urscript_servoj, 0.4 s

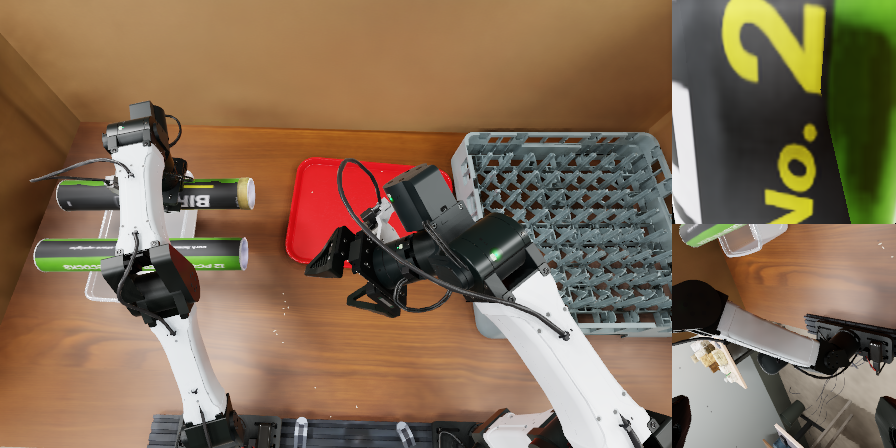R joints 37 95 111 -77 -40 60, 219 54 357, -10 74 -66, -27 -66 -70, 90. L joints 18 141 142 -84 -10 -74, 469 420 134, 6 20 -98, 100 3 7, 68. Camera 75 54 891, 41 0 -91, 3 -100 1
servoj([0.6378, 1.6524, 1.9435, -1.3512, -0.7029, 1.0535]) # right
rq_move(10) # right
servoj([0.3065, 2.4596, 2.4711, -1.4687, -0.1778, -1.2952]) # left
rq_move(68) # left

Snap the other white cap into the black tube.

rq_move(9) # right
servoj([0.3064, 2.4699, 2.4970, -1.4567, -0.2076, -1.3013]) # left
rq_move(180) # left
